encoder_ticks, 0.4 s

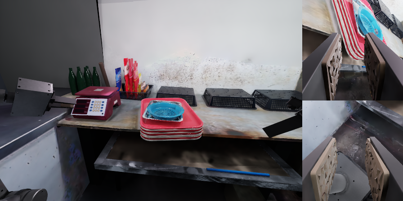R joints 129 -49 -51 -120 113 112 38, 366 -311 265, 27 67 -69, 62 -67 -41, 23. L joints 34 99 -123 -127 -43 116 -43, 556 330 258, 65 -65 -38, -24 -66 72, 18. Torso joints 0. Base. Head 0 21. Camera 71 -1 462, 93 1 -36, 2 -100 0
3518,1493,1464,683,3328,3328,2479,23,2429,3170,647,600,1562,3366,1555,18,0,0,0,2048,2048,2284

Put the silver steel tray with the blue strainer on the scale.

3518,1493,1463,683,3328,3328,2479,22,2429,3170,648,600,1562,3366,1555,17,0,17,-10,2055,2048,2284
